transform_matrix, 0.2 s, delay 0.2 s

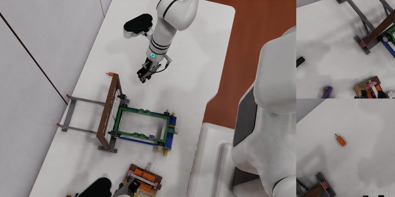R 360 -153 57, 18 15 -97, -53 -82 -22, 18. L 310 204 89, 17 -42 -89, -55 -79 27, 23. Camera 227 260 949, 11 -36 -93, -96 -29 0
right matrix: 0.831 -0.526 0.183 0.360 -0.552 -0.821 0.146 -0.153 0.073 -0.222 -0.972 0.057; gripper: 0.018
left matrix: 0.816 -0.552 0.168 0.310 -0.448 -0.790 -0.419 0.204 0.364 0.267 -0.892 0.089; gripper: 0.023

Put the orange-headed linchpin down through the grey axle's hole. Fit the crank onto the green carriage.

right matrix: 0.863 -0.331 0.382 0.385 -0.382 -0.922 0.065 -0.159 0.331 -0.202 -0.922 0.049
left matrix: 0.905 -0.330 0.270 0.350 -0.275 -0.935 -0.222 0.244 0.326 0.127 -0.937 0.084
